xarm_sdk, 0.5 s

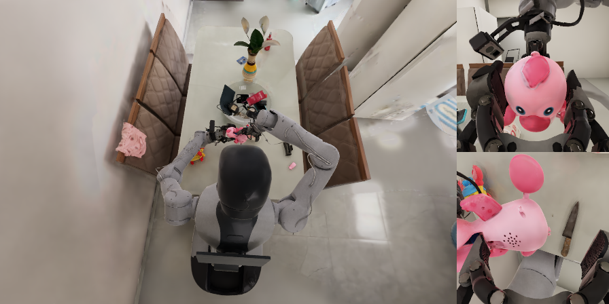R 451 -59 226, 3 37 -93, -1 -93 -37, 119. L 447 18 277, 4 -88 47, -100 -6 -2, 69. Camera -35 37 1272, 34 1 -94, 6 -100 2
right.set_servo_cartesian([450.7, -58.9, 225.5, -158.5, -1.2, -1.2])
right.set_gripper_position(842)
left.set_servo_cartesian([447.5, 18.4, 277.0, -2.2, -61.9, 95.2])
left.set_gripper_position(490)

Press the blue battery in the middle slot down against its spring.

right.set_servo_cartesian([447.5, -49.1, 236.4, -157.8, -0.9, -0.3])
right.set_gripper_position(850)
left.set_servo_cartesian([445.4, 15.7, 275.4, -2.5, -62.3, 95.1])
left.set_gripper_position(197)
